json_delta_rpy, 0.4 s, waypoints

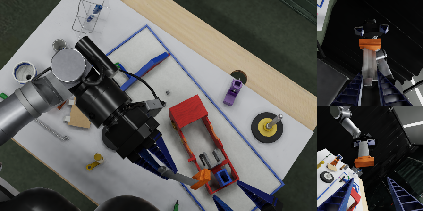R 270 -88 259, 8 96 26, 62 -25 75, 72. L 229 33 303, -12 -98 -16, 57 -20 80, 30. Camera 146 -2 1197, 19 14 -97, 59 -81 0

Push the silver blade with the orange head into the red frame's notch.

{"right": {"position": {"x": -10.7, "y": 11.3, "z": -2.4}, "rotation": {"roll": -0.4, "pitch": -4.9, "yaw": 5.1}, "grip": 0.69}, "left": {"position": {"x": 0.0, "y": 0.1, "z": 0.0}, "rotation": {"roll": 0.0, "pitch": 0.0, "yaw": 0.1}, "grip": 0.00}}
